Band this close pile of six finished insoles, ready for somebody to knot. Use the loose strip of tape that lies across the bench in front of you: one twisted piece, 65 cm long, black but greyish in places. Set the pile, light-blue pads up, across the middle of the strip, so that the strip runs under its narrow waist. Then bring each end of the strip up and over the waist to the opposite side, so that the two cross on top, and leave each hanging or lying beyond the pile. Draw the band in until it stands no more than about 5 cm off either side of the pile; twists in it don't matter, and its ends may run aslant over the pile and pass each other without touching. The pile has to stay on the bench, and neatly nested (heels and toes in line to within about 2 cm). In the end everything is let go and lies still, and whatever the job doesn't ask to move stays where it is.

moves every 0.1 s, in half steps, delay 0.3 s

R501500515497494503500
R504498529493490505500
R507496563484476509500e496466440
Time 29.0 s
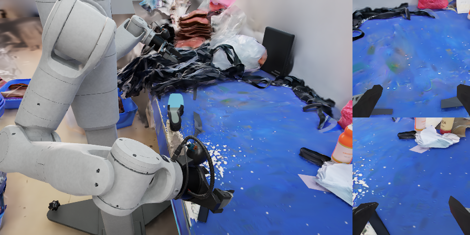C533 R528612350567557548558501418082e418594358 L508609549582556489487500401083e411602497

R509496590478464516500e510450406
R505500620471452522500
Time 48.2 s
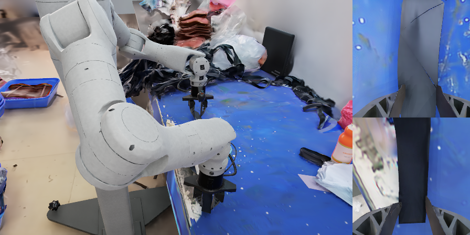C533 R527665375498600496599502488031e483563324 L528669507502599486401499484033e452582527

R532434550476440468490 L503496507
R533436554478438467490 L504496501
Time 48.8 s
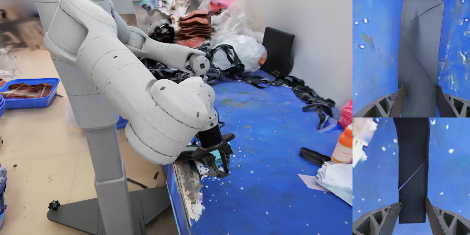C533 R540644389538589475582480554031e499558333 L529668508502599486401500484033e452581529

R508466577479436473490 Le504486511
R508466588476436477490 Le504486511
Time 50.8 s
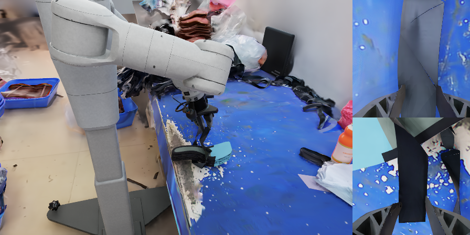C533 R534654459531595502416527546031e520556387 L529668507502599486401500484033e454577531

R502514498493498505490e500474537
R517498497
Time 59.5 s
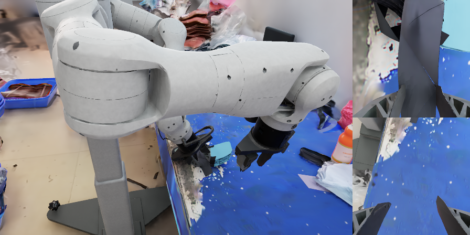C533 R547610359490597521590500543056e481534317 L527658412549587512585450519033e496562472

hold
hold
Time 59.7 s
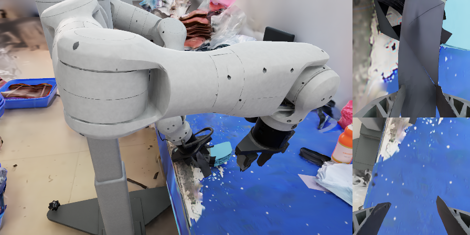C533 R547610359490597521590500543056e481534317 L527658411548587512585450518033e496561471

hold
hold
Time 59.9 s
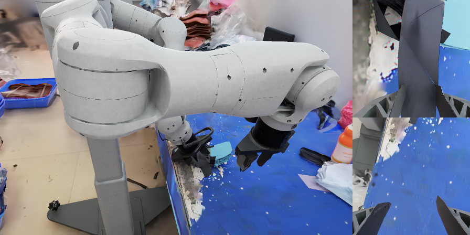C533 R547610359490597521590500543056e481534317 L527658411549587513585450518033e496561471

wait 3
L500500500500500500530
L500500500500500500530
L500500500500500500524
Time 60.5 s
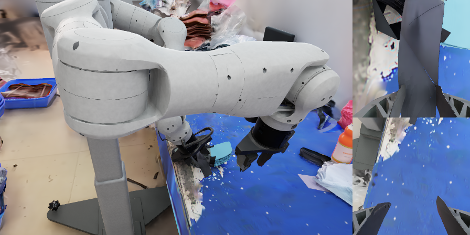C533 R547610359490597521590500543056e481534317 L527658411549587512585450518033e496561471

L500500500500500500506
hold
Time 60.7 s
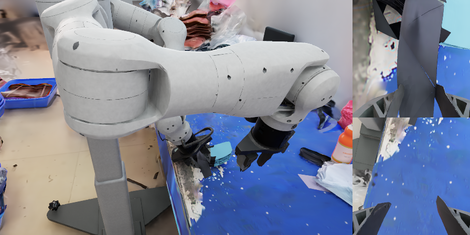C533 R547610359490597521590500543056e481534317 L527658411549587512585450518047e496561471

hold
hold
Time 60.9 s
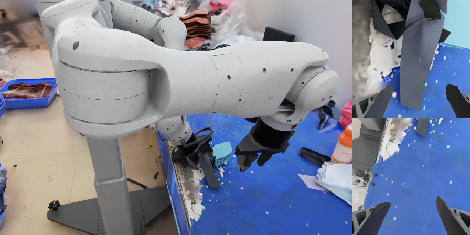C533 R547610359490597521590500543056e481534317 L527658411549587512585450518061e496561471

hold
hold
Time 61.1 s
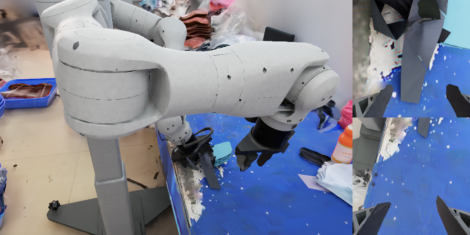C533 R547610359490597521590500543056e481534317 L527658411549587512585450518061e496561471

L500486500
L500472500
L504434501e520436502
L504404501e526408502
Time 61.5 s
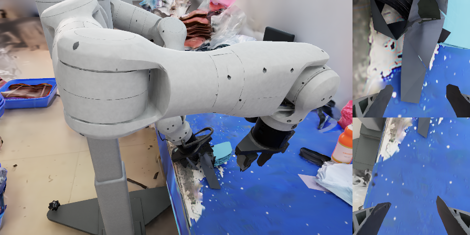C533 R547610359490597521590500543056e481534317 L527657411548587512585450518061e496561471

L524398523488478497500
L529412545477454501500
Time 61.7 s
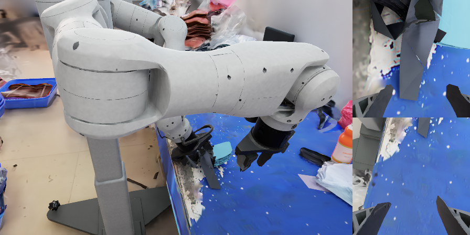C533 R547610359490597521590500543056e481534317 L526654411547587513585451519061e497557471

L537440567472440504500e507440571
L534460569469434504500e501456574
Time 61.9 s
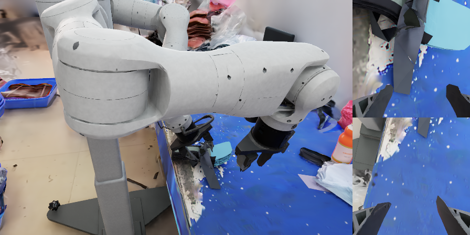C533 R547610359490597521590500543056e481534317 L526644412546588513585452522061e499549473

L537468573471432504500
L532472570468432505500
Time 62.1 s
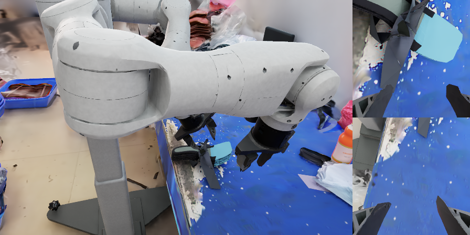C533 R547610359490597521590500543056e481534317 L528637417542590513579457543061e501543479

L532474572468432505500
L529474574468432507500
